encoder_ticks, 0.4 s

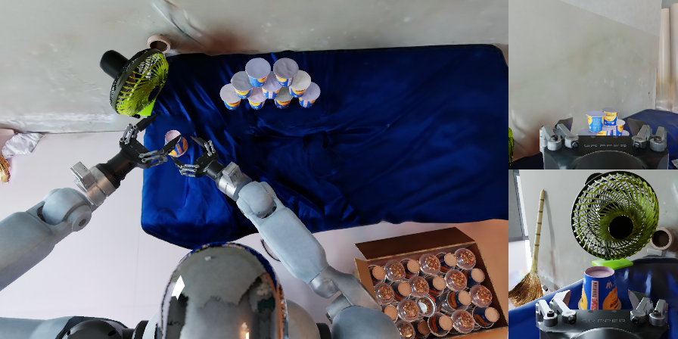R joints -41 81 -11 83 15 -11 -11, 564 183 40, 63 75 -20, 77 -64 -1, 82. L joints 143 3 -88 -118 -76 -24 7, 505 176 268, 74 -67 -3, -67 -74 0, 81. Camera -3 -31 1159, 41 0 -91, 1 -100 0
1582,2975,1921,2987,2220,1923,1929,82,3680,2086,1051,706,1187,1777,2130,81

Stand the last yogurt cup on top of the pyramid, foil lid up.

1621,2989,1892,2938,2234,1937,1943,82,3680,2086,1052,706,1187,1777,2130,82
